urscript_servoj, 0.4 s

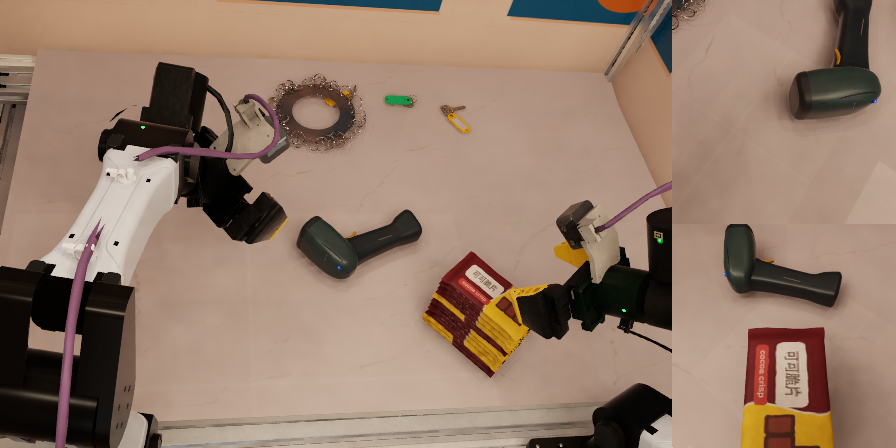R joints 26 29 40 -49 -11 -8, 172 -189 212, 61 51 -61, 64 -77 -1, 92. L joints -12 78 62 -40 30 35, 315 155 188, 36 -59 -72, -83 -55 3, 93. Camera -239 205 887, 58 -18 -80, -10 -98 14
servoj([0.4478, 0.4995, 0.6977, -0.8533, -0.1974, -0.1475]) # right
rq_move(2) # right
servoj([-0.2051, 1.3670, 1.0775, -0.6958, 0.5226, 0.6111]) # left
rq_move(1) # left

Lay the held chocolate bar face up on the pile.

halt
